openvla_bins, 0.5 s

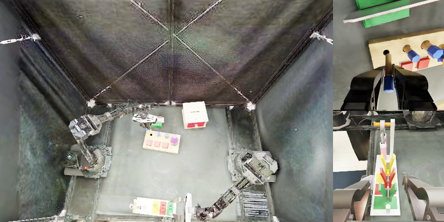R 26 498 966, -85 15 50, 10 -89 44, 46. L -116 114 1217, 20 66 73, 94 8 -34, 11. Camera 1239, -1 -44 -90

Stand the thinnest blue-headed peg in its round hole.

128 128 128 128 128 128 221 133 136 136 90 84 166 0
